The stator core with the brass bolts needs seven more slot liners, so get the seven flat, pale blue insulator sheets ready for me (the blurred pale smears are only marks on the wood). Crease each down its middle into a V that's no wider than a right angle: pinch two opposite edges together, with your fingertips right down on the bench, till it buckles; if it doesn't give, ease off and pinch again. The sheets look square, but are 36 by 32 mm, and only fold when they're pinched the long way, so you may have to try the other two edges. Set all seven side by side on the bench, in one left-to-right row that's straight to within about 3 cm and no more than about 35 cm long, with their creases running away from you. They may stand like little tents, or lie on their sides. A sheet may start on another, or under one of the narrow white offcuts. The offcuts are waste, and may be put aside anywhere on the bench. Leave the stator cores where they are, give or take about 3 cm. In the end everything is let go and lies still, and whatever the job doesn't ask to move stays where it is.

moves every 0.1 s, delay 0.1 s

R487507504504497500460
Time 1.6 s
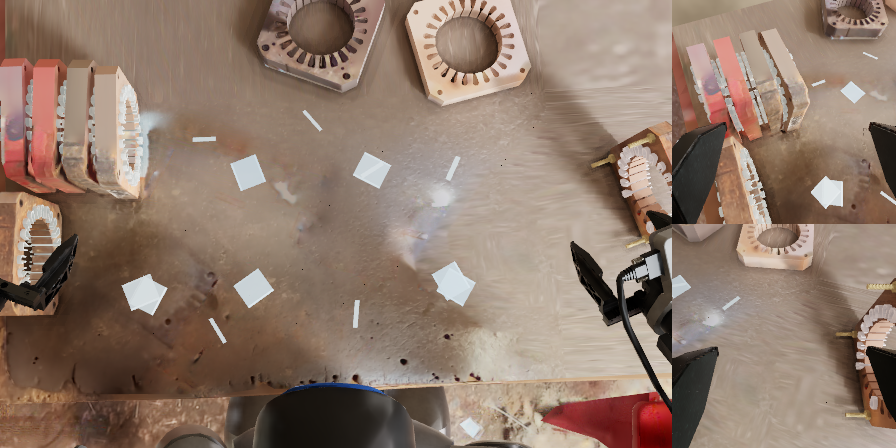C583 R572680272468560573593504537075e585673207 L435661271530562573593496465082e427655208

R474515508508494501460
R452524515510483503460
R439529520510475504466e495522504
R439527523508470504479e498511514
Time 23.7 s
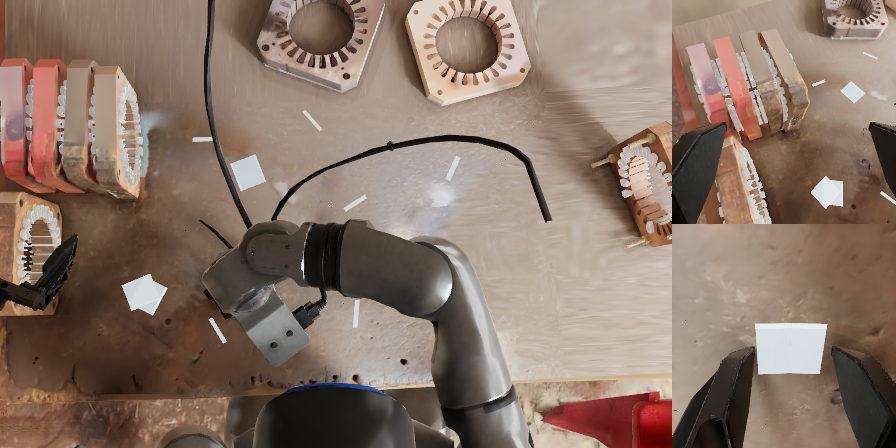C583 R478717260499600500419499441042e522658259 L435661271530562573594496465082e427655208

hold
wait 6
R501500500501500499468
R501500500501500499468
R499500499500500500478
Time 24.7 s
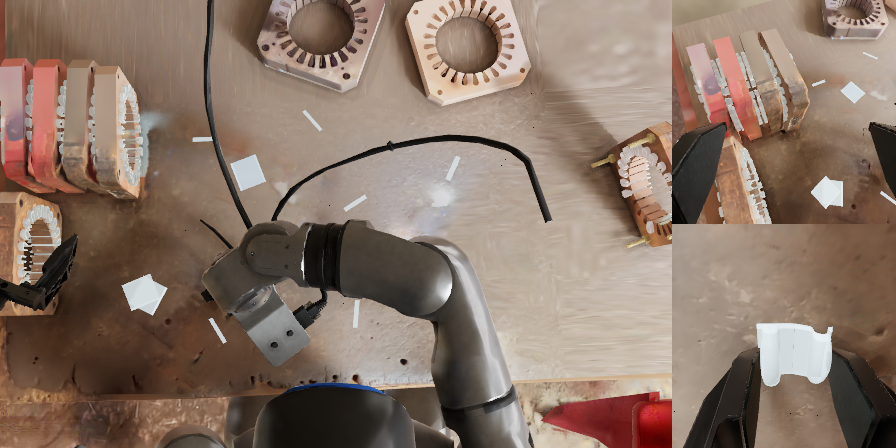C583 R479716260500600501419501441033e522658259 L435661271530562573594496465082e427655208

R500500499500500500478
R500500499499499500479
hold
R500502499499500500480
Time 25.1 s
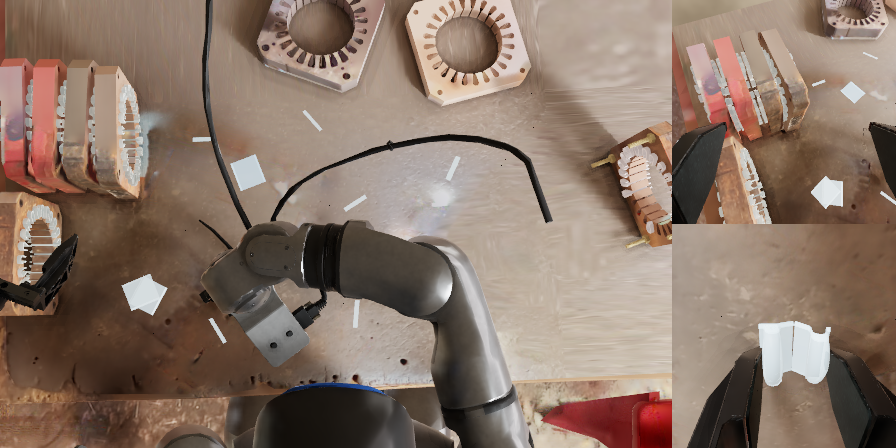C583 R479717260501600500419501441017e522658259 L435661271530562573594496465082e427655208

R499500500500500501494
R499500500500500501495
R499500500500500501495
R500500500500500500505
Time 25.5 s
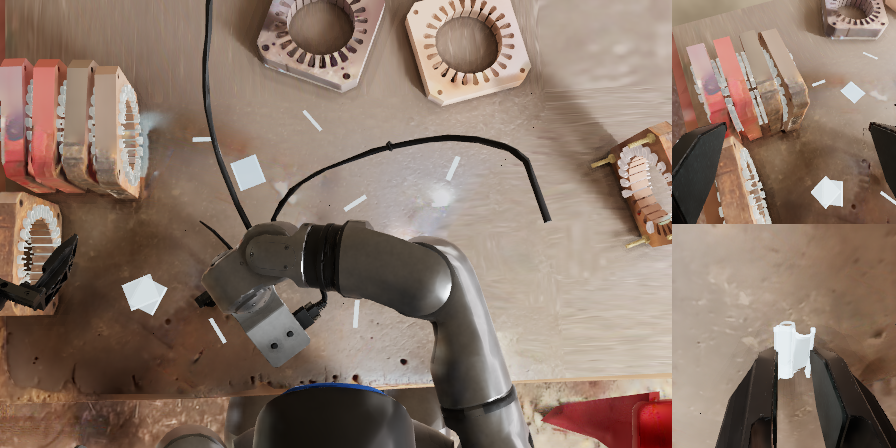C583 R479717260500600500419500441017e521658259 L435661271530562573594496465082e427655208

hold
hold
R499486500
R499473500
R502471501500507501500
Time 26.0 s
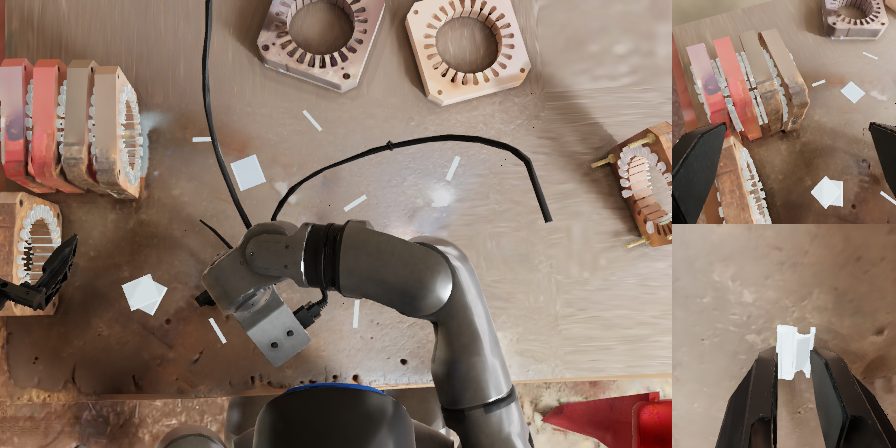C583 R479713260501600501419502441017e523656259 L435661271530562573594496465082e427655208

R506477502499513501500
R512488506499522501500
R514494508499527501500
R516498510499531500500e518486500
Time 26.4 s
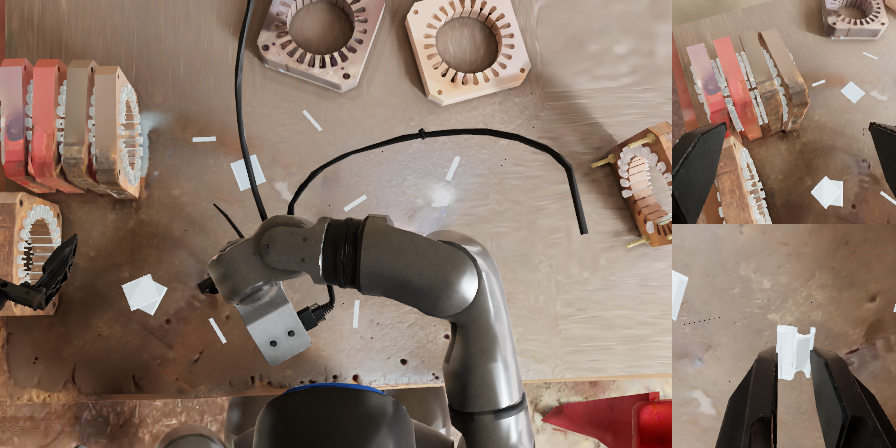C583 R484708264500600501406501465017e528651260 L435661271530562573594496465082e427655208

R517499509499532499500e516487499
R515505508500528500500
R512512506500523500500
R506519503500513500500
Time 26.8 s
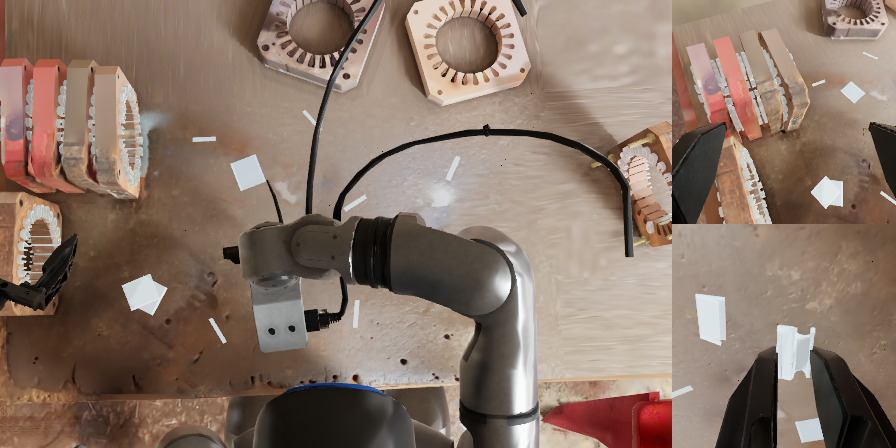C583 R489710266501600501400501493017e532650260 L435661271530562573594496465082e427655208

R502522502500506500500
R500518502
R500512503
R500505504502500500520
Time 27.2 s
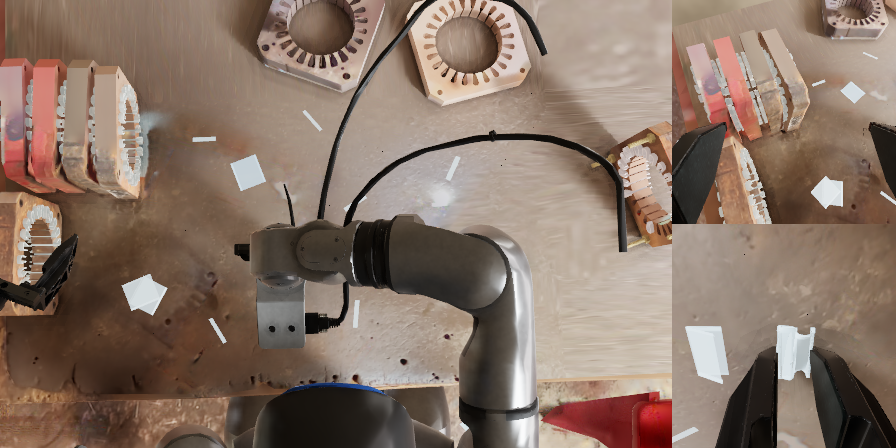C583 R490716266501600499400501499020e532652261 L435661271530562573594496465082e427655208

R499501503501500500520
R499501503501500500512
R499501502
R499501502
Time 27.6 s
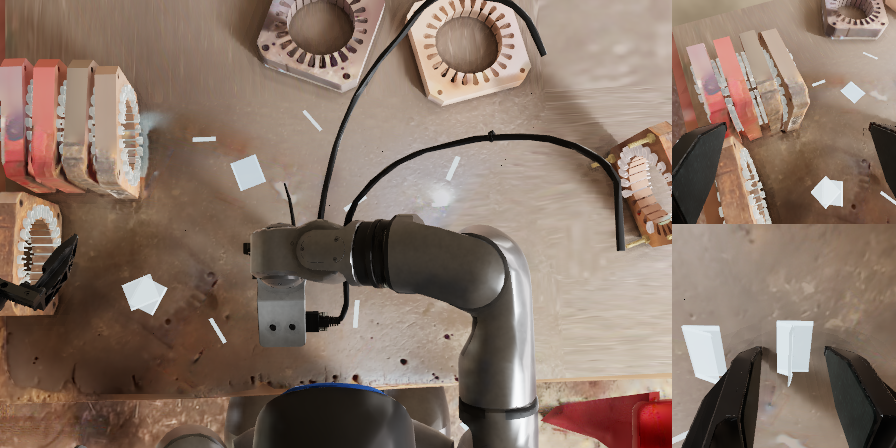C583 R490717266501600499400501499034e532653261 L435661271530562573594496465082e427655208

hold
hold
hold
hold
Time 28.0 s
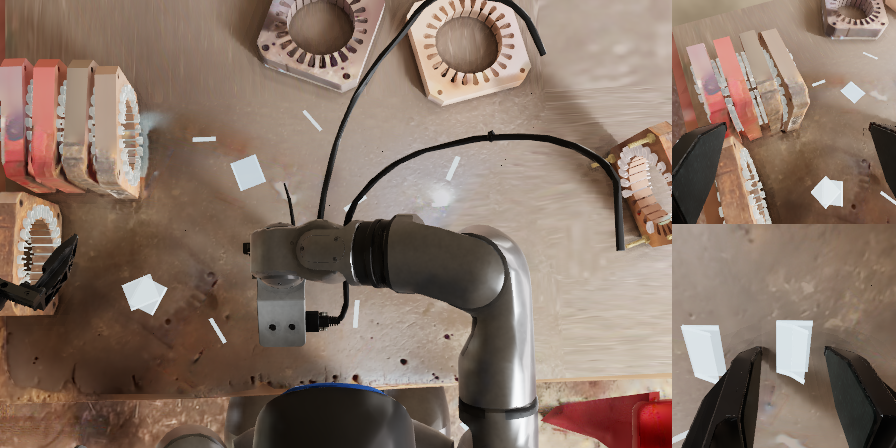C583 R490717266501600499400501499034e532653261 L435661271530562573594496465082e427655208

hold
hold
hold
hold
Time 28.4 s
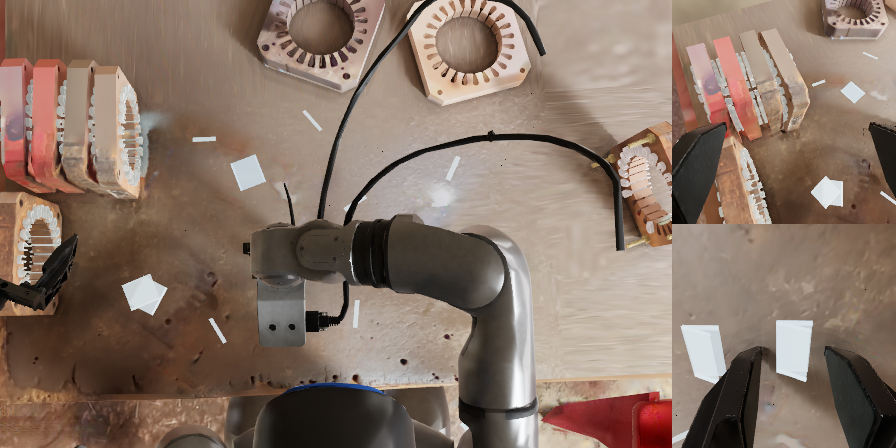C583 R490717266501600499400501499034e532652261 L435661271530562573594496465082e427655208

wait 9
R500487501
R500473501
R511471499500508501515
R522477495499515501515
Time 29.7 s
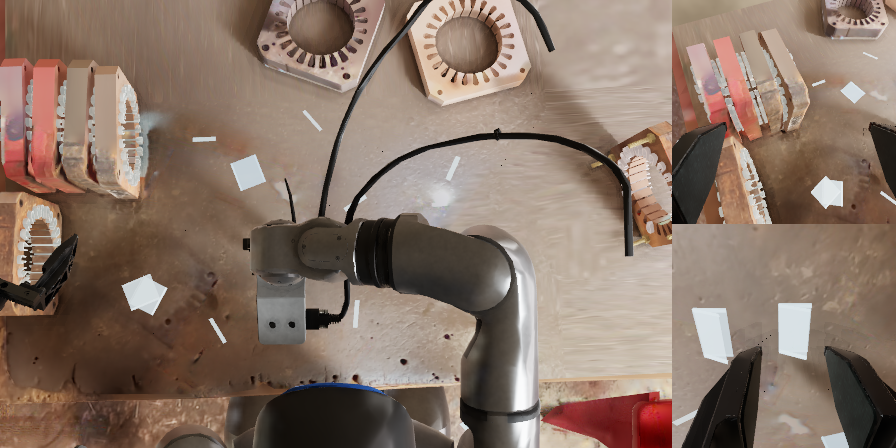C583 R491710267501600501400501501041e536649260 L435661271530562573594496465082e427655208

R543488492499527500508
R554495491500535500500
R563499490499540499500
R565502488499540499500e554500477
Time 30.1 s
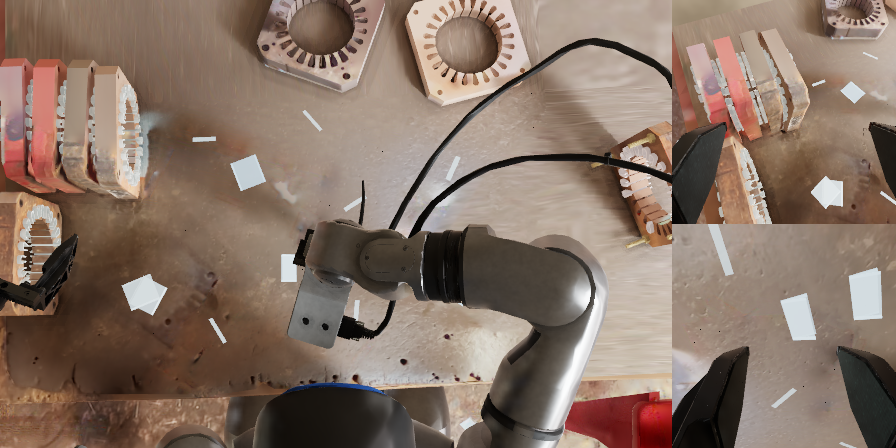C583 R510707266500600500409500541048e551645255 L435661271530562573594496465082e427655208

R565501489499540499500e553504471
R564501489499540499500
R551508492500533499500
R542519492499526499500
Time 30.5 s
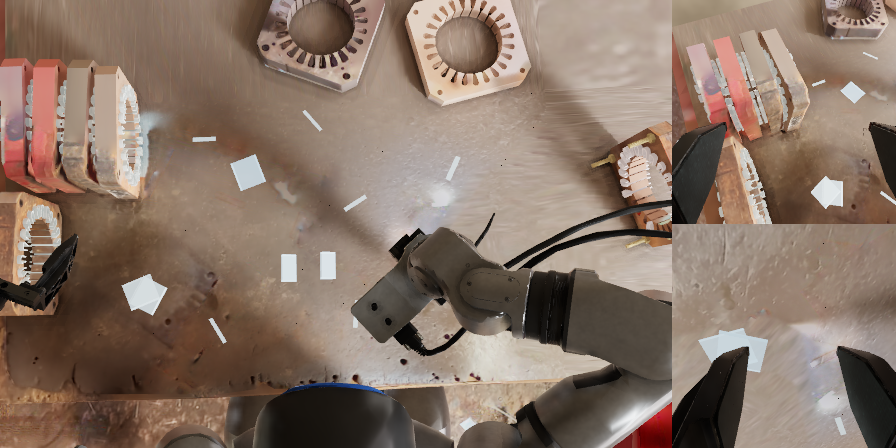C583 R534707263500600500441500581048e568645245 L435661271530562573594496465082e427655208

R523516494499514499500
R510507499500505499500
R501501502
hold
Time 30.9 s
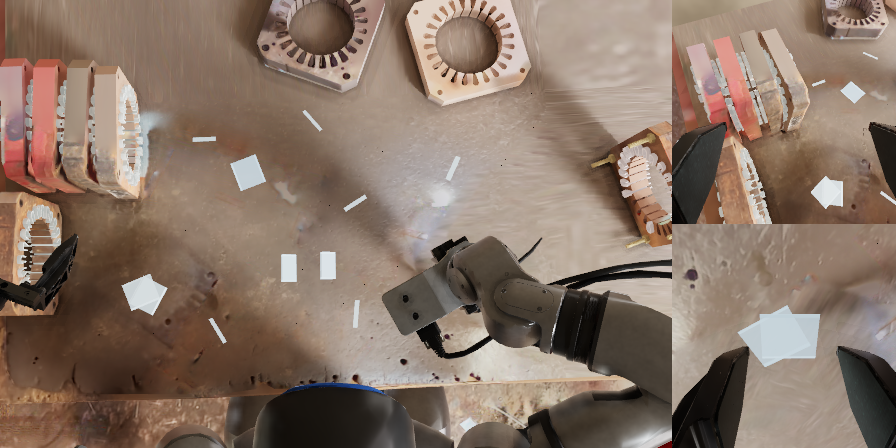C583 R539711261501600498451502587048e573647241 L435661271530562573594496465082e427655208

hold
hold
R501503501
R501506501
R501507500
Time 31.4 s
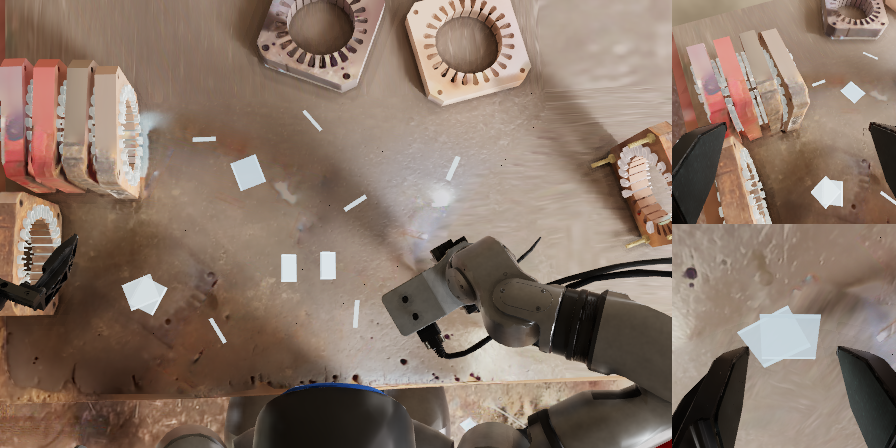C583 R540712261501600498450502587048e573647241 L435661271530562573594496465082e427655208

R501507500
R501508500
R501508500
R501508501
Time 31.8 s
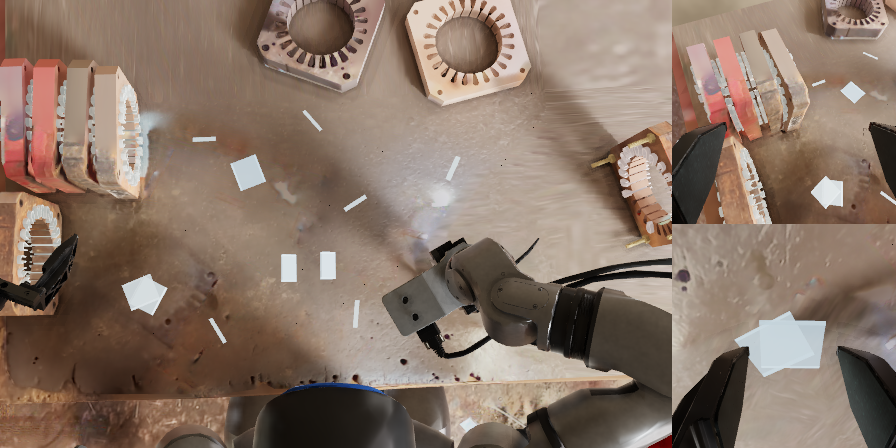C583 R540715261501600498450502587048e573648242 L435661271530562573594496465082e427655208

R500508501
R500508501
R501508501
R500500500
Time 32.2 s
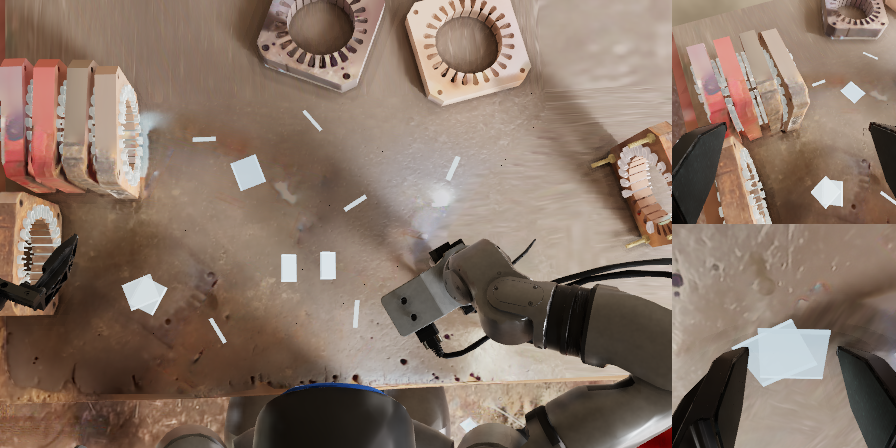C583 R540717261501600498450502586048e572649243 L435661271530562573594496465082e427655208

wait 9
R500499500
R500498501
R500498501500500500485
R500499501499500500485
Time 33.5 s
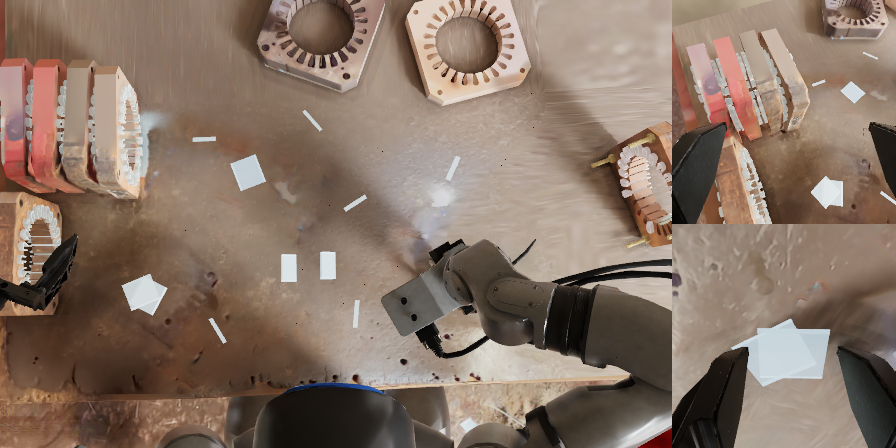C583 R540716261502600498450502586043e573649243 L435661271530562573594496465082e427655208

R500499501500501500491
hold
hold
hold
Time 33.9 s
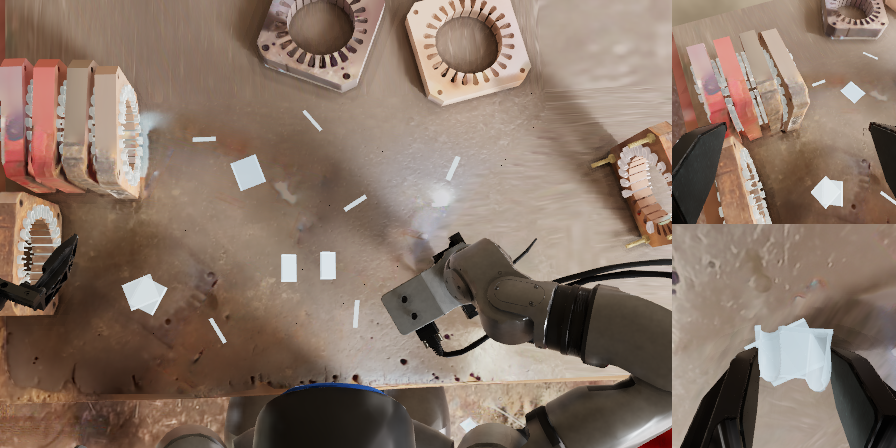C583 R540716261501600499450502587035e572649243 L435661271530562573594496465082e427655208

hold
R500499500499500500476
R500499500500500500476
R500500500500500500479
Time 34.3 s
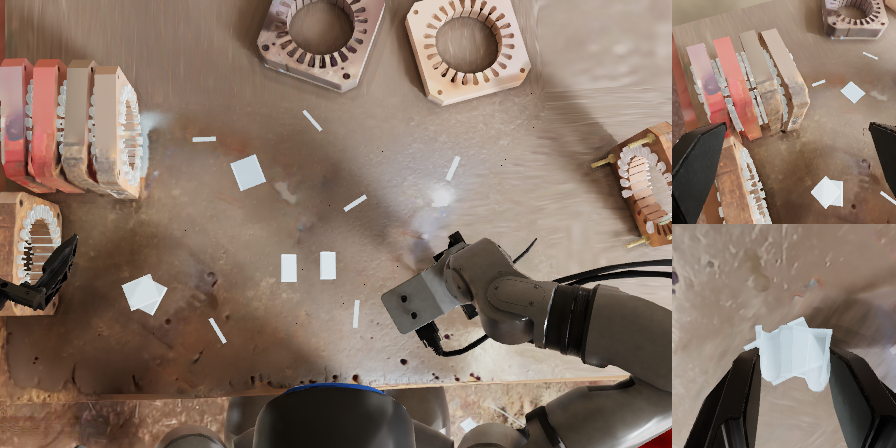C583 R540716262501600499450501587023e572649243 L435661271530562573594496465082e427655208

R501502498499500500488
R501501499499500499495
R500500499500500500495
R500500500500500500495
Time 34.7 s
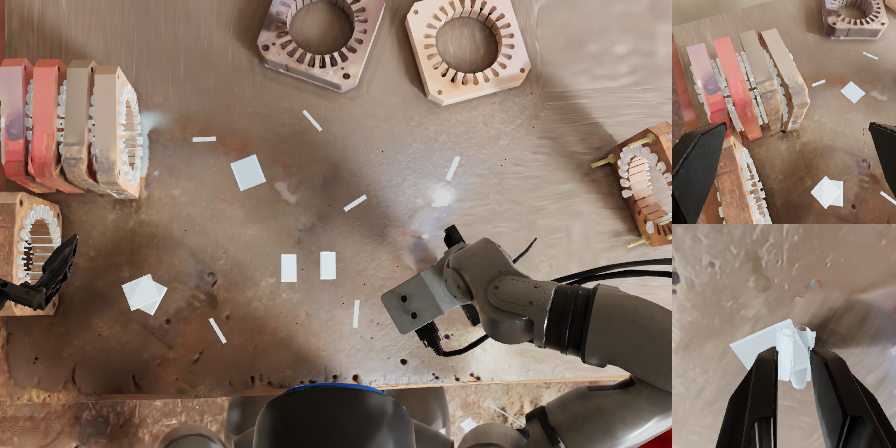C583 R540716261502600499450502587016e572649243 L435661271530562573594496465082e427655208

R500500500500500500505
hold
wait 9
R500487500
R500474500
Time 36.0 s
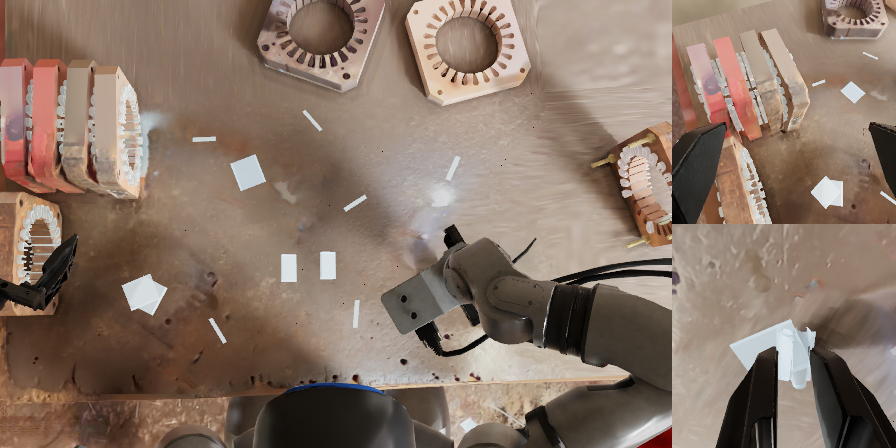C583 R540714262502600499451502587016e572648243 L435661271530562573594496465082e427655208

R492472502500492500500
R485480501500483500500
R475490504500471500500
R469494509501464501500
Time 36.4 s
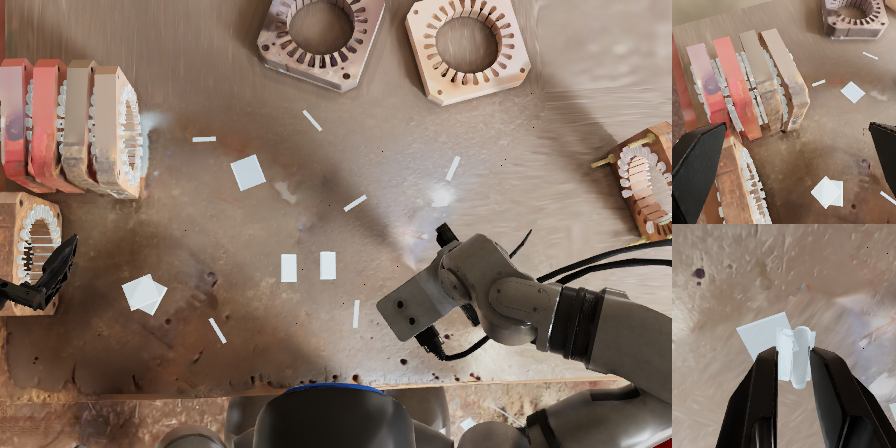C583 R535708261502600497436503577016e570645244 L435661271530562573594496465082e427655208

R465497511502460501500
R465497512502460501500
R465498511502459501500e478509523
R465497512502459501500e476511522
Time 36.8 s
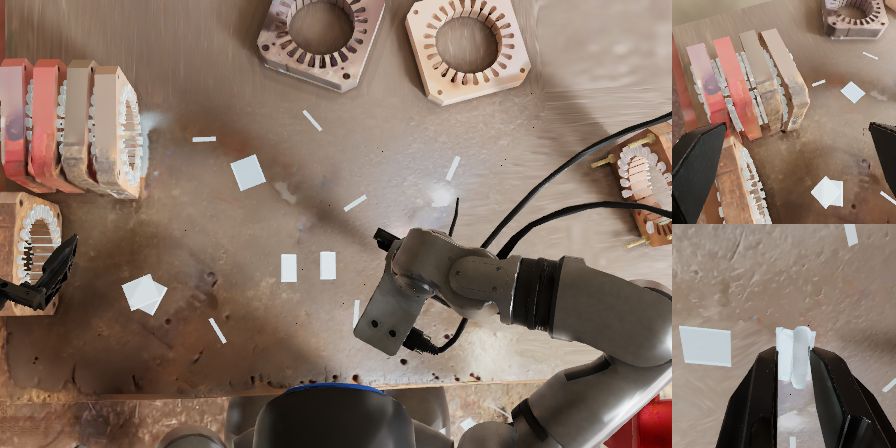C583 R522708264502600497407503536016e562647251 L435661271530562573594496465082e427655208

R470502512503466502500
R475507512503472502500
R487515509503485501500
R494519507503494501500
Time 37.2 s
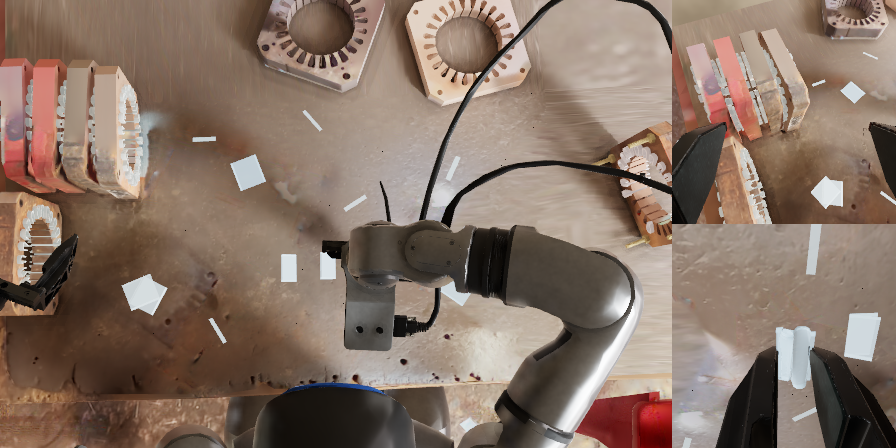C583 R512713266502600498400502499016e555651257 L435661271530562573594496465082e427655208

R500516506
R500512505
R499505505502500501520
R499502504502500500520
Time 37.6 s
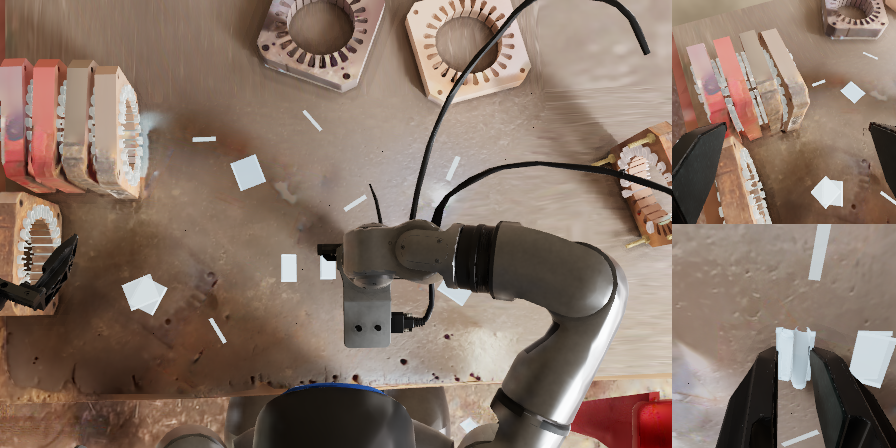C583 R513717266502600499400502499022e554654258 L435661271530562573594496465082e427655208

R499500504501500501513
R499500503
R499500502
R499500502
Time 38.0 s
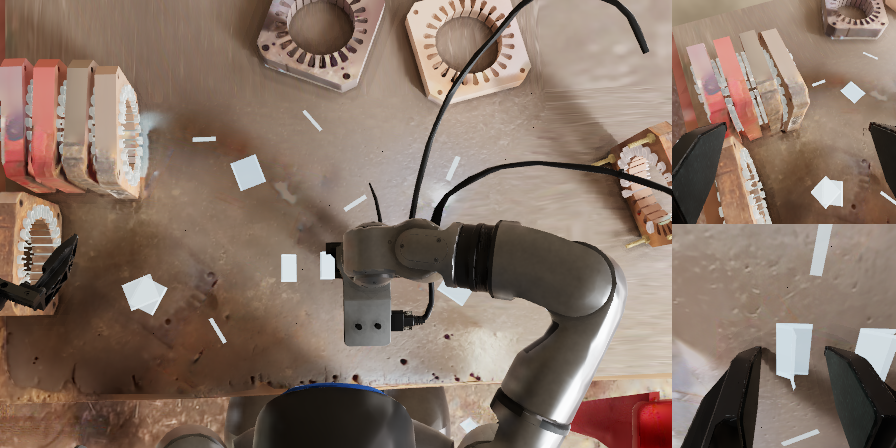C583 R513717266502600499400502498035e554654258 L435661271530562573594496465082e427655208

R499500502
R499500502
hold
hold
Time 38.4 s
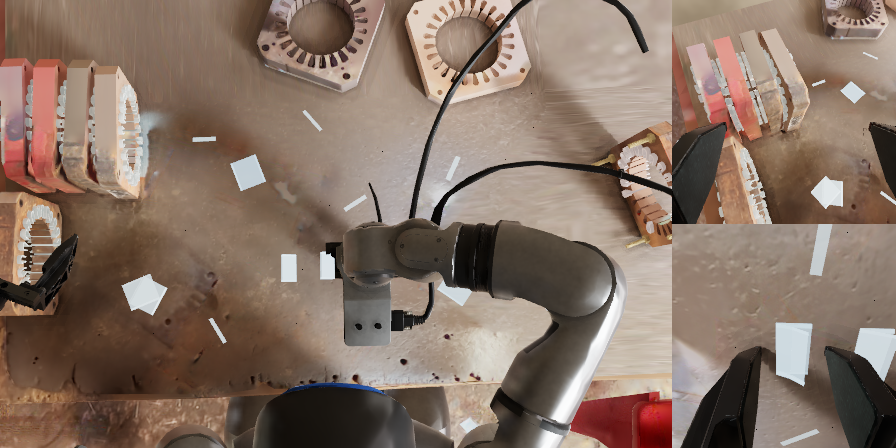C583 R512717266502600499400502498035e554654258 L435661271530562573594496465082e427655208

hold
hold
hold
hold
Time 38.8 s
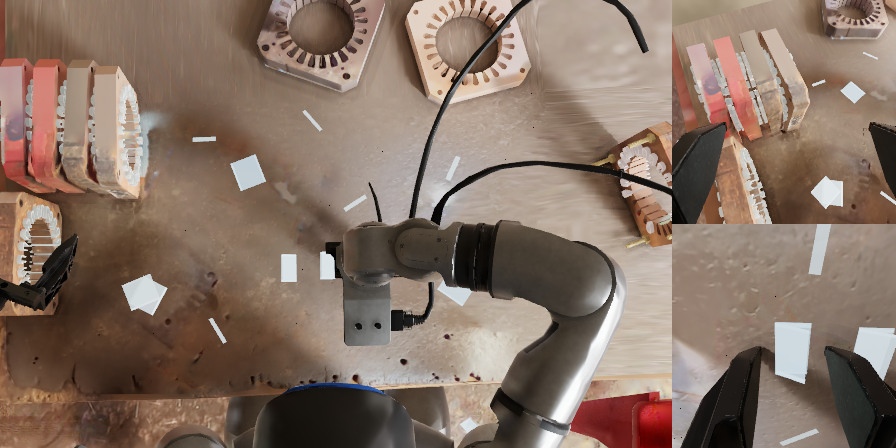C583 R512717267502600499400502498035e555653258 L435661271530562573594496465082e427655208

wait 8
R500486501
R500472501
R513470497500509500521
R527477491499518501520
R549488484499530500511
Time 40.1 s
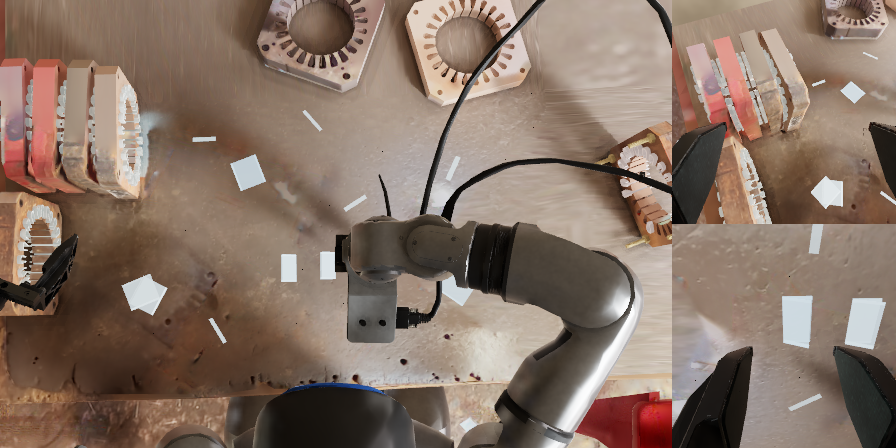C583 R518709267501600501400501510054e560650253 L435661271530562573594496465082e427655208

R561494480499538500500
R557506480499535499500
R545517481498528500500
R523523489498514500500
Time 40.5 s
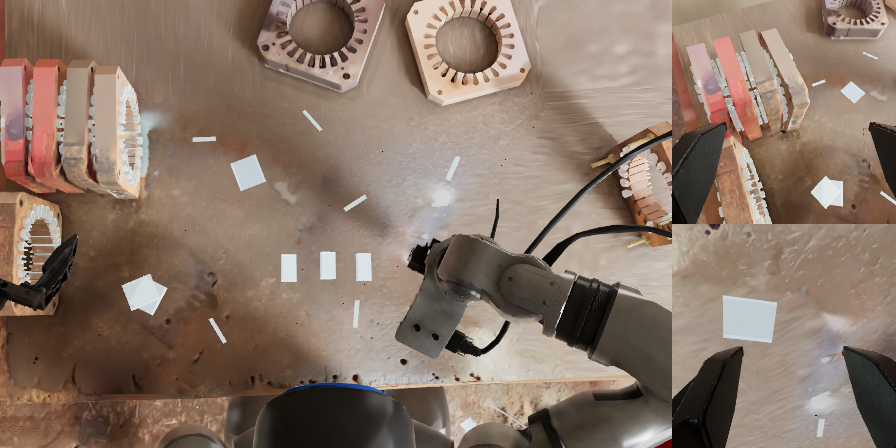C583 R538709261501600499414501551055e574648241 L435661271530562573594496465082e427655208

R510524496500505499500
R501519499
R501514500
R501507499
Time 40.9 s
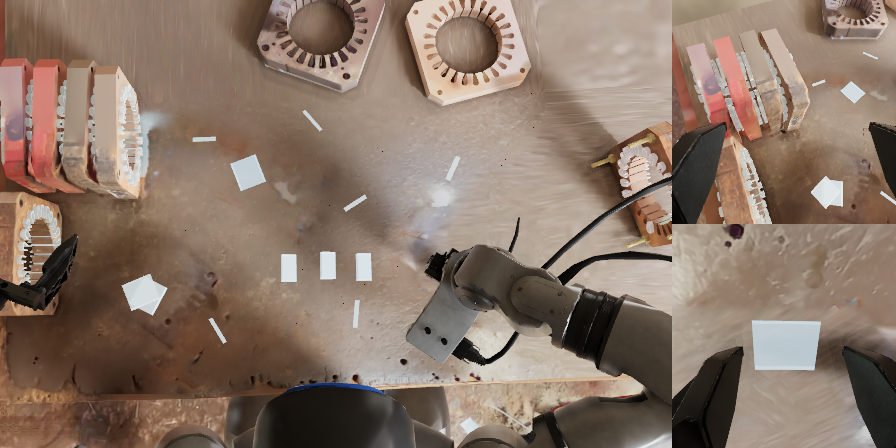C583 R541716261501600499417502556055e576651239 L435661271530562573594496465082e427655208

R500503499
R500501498
R501501498
R501501498
R501502498
R501501498
R501501498
R501500497499500500495
R503498496499500500495
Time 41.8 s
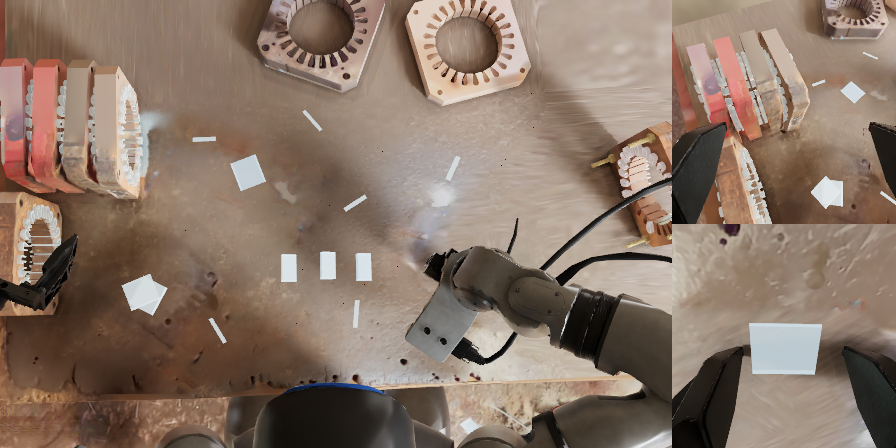C583 R541717261501600500417501555054e576651239 L435661271530562573594496465082e427655208

R503498496499500500460
R501499497499499500460
R500499498499499500474
R500499498499499500478
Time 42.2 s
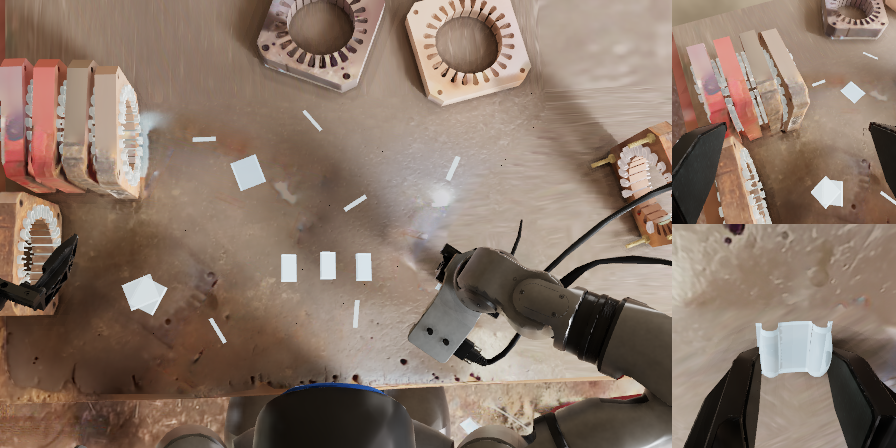C583 R541716261501600500417501556033e577651238 L435661271530562573594496465082e427655208

R500499498499499500478
R500500498499500499478
hold
hold
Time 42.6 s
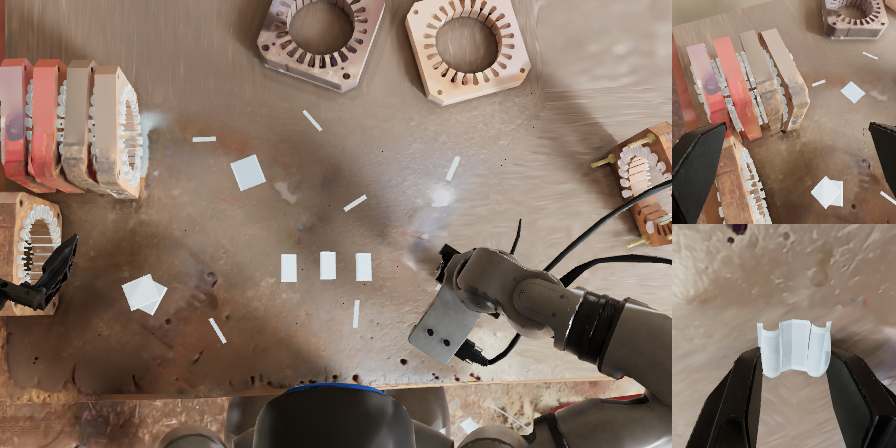C583 R541716261502600500417501555021e576651238 L435661271530562573594496465082e427655208

R501502497499500500484
R499500499500500501495
R500500499500500500495
R500500500500500500495
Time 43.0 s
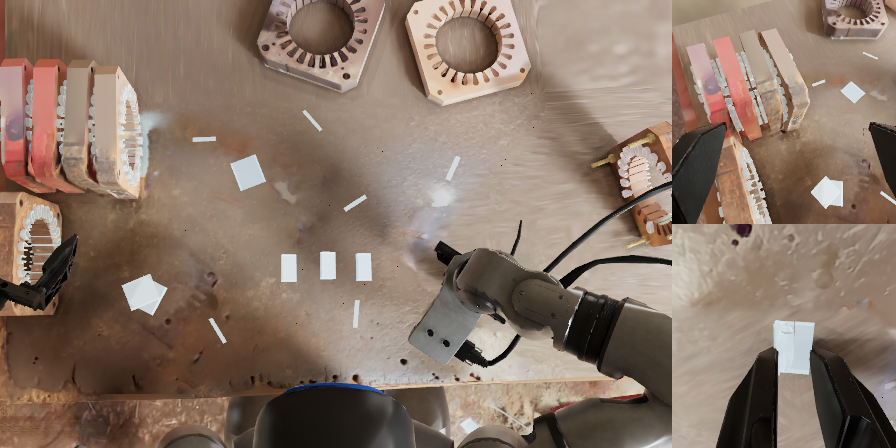C583 R542716260502600499417502555016e577650238 L435661271530562573594496465082e427655208

R500500500500500500505
hold
R500486500
R500472500
R490471503500491501500
R480479505499481501500
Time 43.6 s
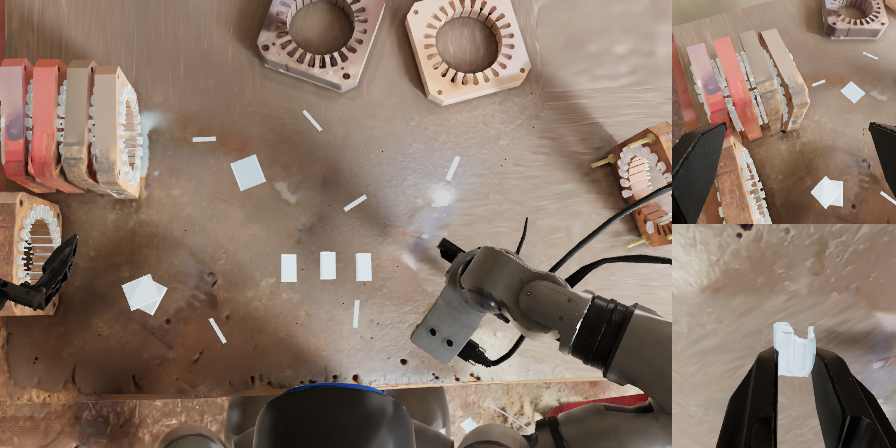C583 R541709261501600501416501553016e575649238 L435661271530562573594496465082e427655208

R468489512499469500500
R461494517500462500500
R463503517500464501500
R472509518502471501500
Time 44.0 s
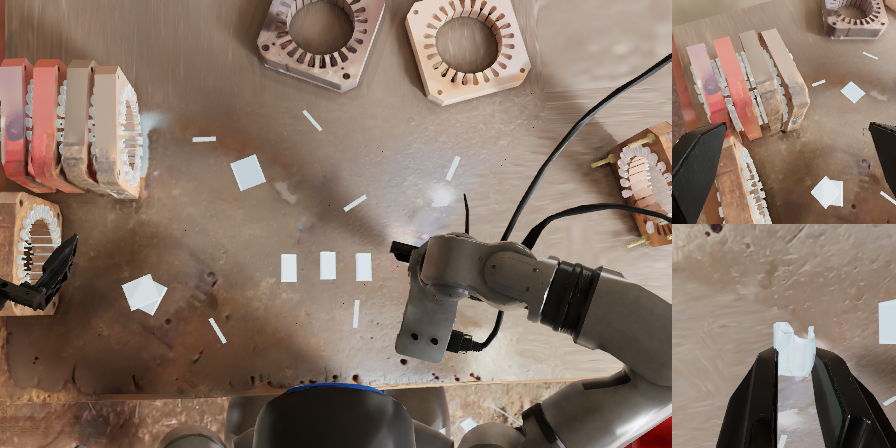C583 R527708264502600497401502513016e569649247 L435661271530562573594496465082e427655208

R485516512502484501500
R494519508503494501500
R499516506
R500512505
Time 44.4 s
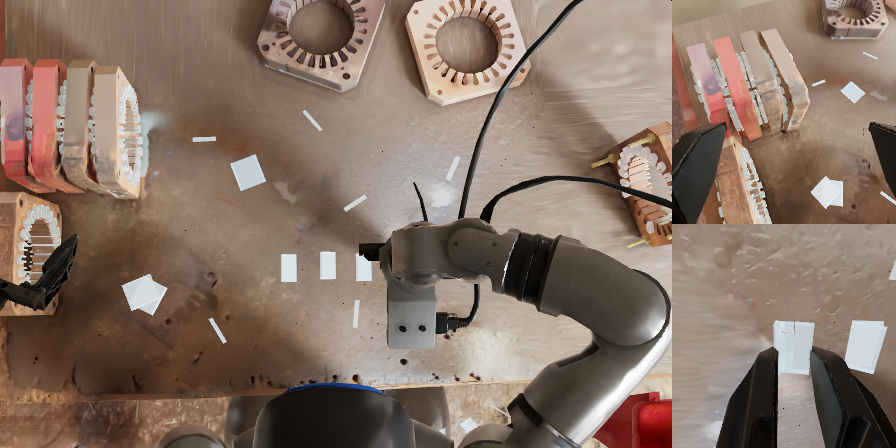C583 R524715266502600498400502500016e564652253 L435661271530562573594496465082e427655208

R499505504502500500520
R500501504502500500520
R499499503501500500512
R500499503
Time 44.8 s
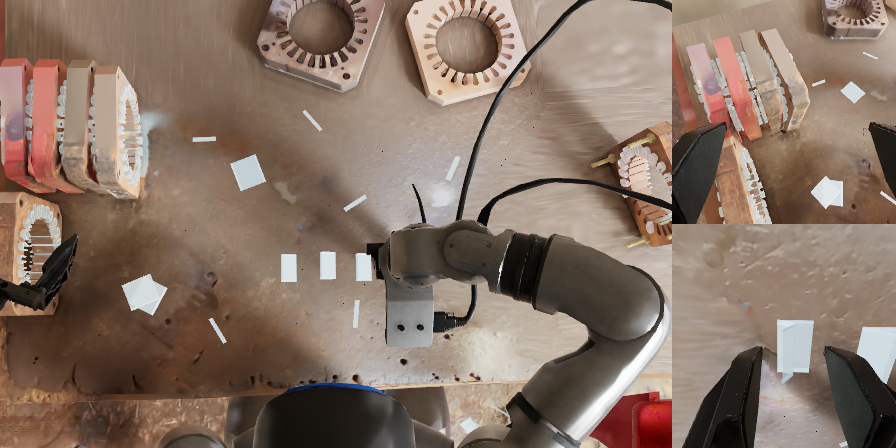C583 R524717266502600499400502499035e564653253 L435661271530562573594496465082e427655208

R500499503
R500499503
R499499502
R499499501
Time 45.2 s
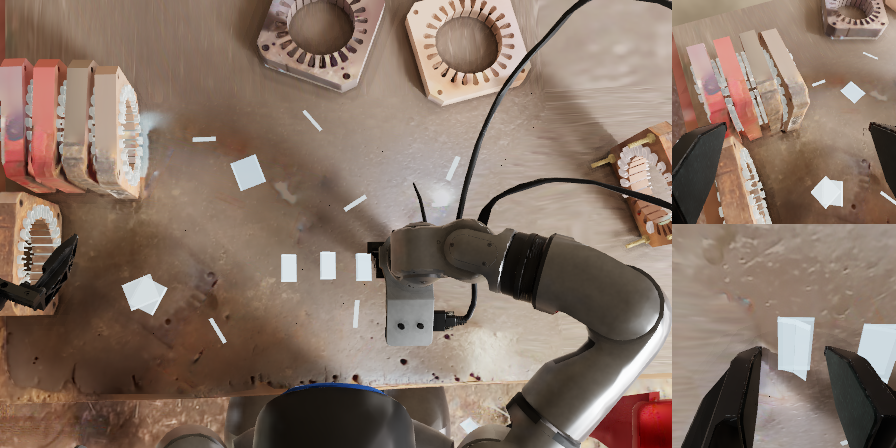C583 R524717267502600499400502499035e564653253 L435661271530562573594496465082e427655208

hold
hold
hold
hold
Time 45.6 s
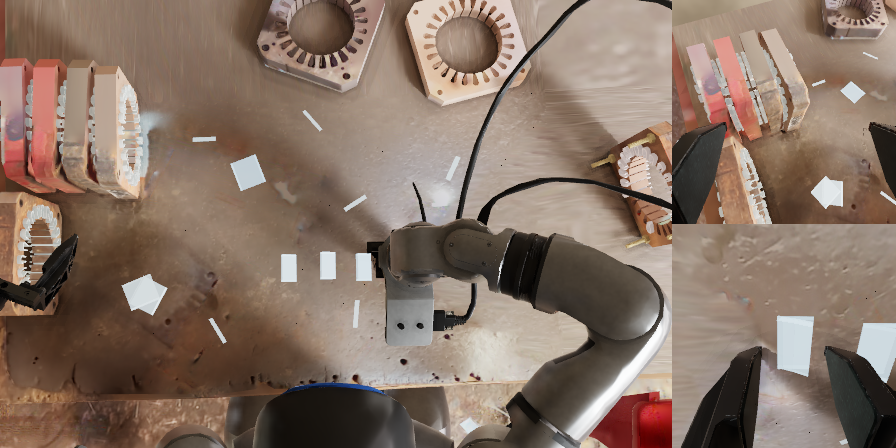C583 R524716267502600499400502499035e564653253 L435661271530562573594496465082e427655208

hold
hold
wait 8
R500486500 L510505510497504503469
R500472500 L520511519494509505469
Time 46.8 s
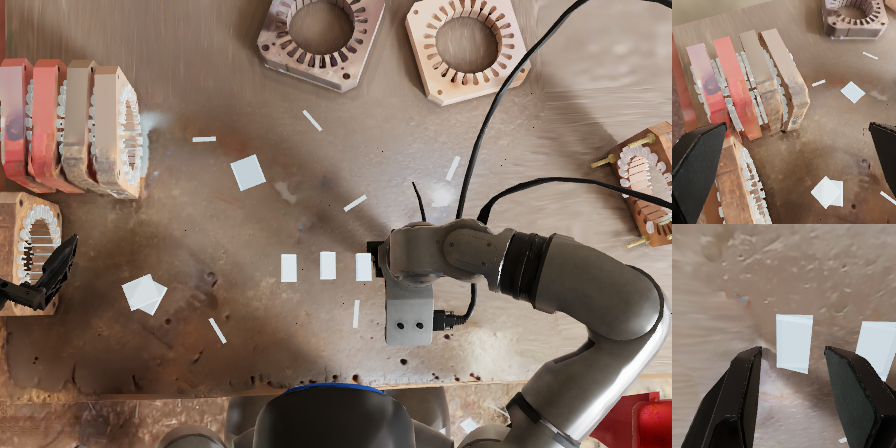C583 R523715268501600501400501499035e564652252 L436662272530562572593496464069e427655212

R511466497499500501521 L530516528490514508481
R521469495498500501521 L534518531489517508500
R531477494497499500511 L539524536488519510500
R535482494497499500500 L542530537486520512500
